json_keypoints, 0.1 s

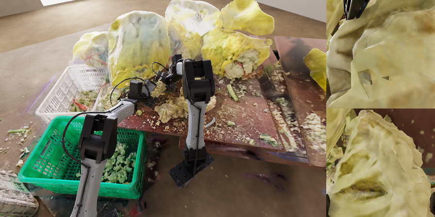R 464 -357 408, 58 34 -74, -49 -59 -65, 98. L 455 -273 391, 49 -69 -53, -87 -41 -26, 97. Camera -111 7 1042, 52 -35 -78, -55 -83 1
{"right": {"points": [394.2, -398.1, 496.7, 492.2, -322.8, 445.9, 435.0, -391.6, 369.7]}, "left": {"points": [396.5, -189.8, 454.8, 403.9, -297.3, 375.8, 506.2, -248.7, 406.4]}}

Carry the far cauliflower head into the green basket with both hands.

{"right": {"points": [395.0, -399.4, 498.4, 483.9, -335.6, 435.6, 446.3, -381.0, 384.6]}, "left": {"points": [396.0, -189.1, 455.7, 420.9, -287.7, 381.3, 488.1, -255.8, 401.4]}}
